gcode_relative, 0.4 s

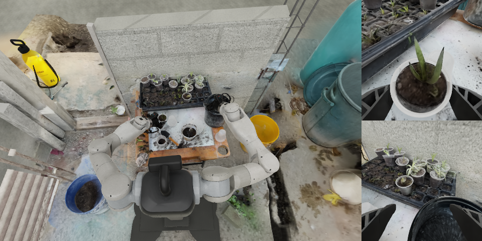R 569 -290 269, 77 35 -54, 41 -91 1, 82. L 569 43 75, 48 -59 -65, -77 -64 0, 62. Camera -151 -49 1328, 49 -3 -87, -8 -100 -1

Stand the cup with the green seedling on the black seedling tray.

T1 G91 G1 X0.0 Y0.0 Z0.0 A0.0 B0.0 C0.0 S82.3
T2 G91 G1 X26.1 Y8.7 Z38.8 A0.0 B-0.1 C7.3 S48.8
